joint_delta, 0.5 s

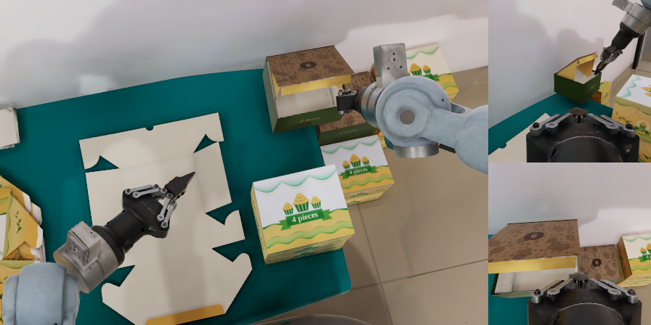R joints -13 36 -41 104 110 -23 56, 521 -216 441, 50 4 -87, -6 -100 -7, 2. L joints 75 -64 -28 -107 -10 10 46, 414 81 499, 54 -77 -34, -82 -58 0, 0. Camera 116 58 1401, 32 -7 -95, -21 -98 0

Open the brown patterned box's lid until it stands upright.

R494587478503492537591498 L439458559552538504474500
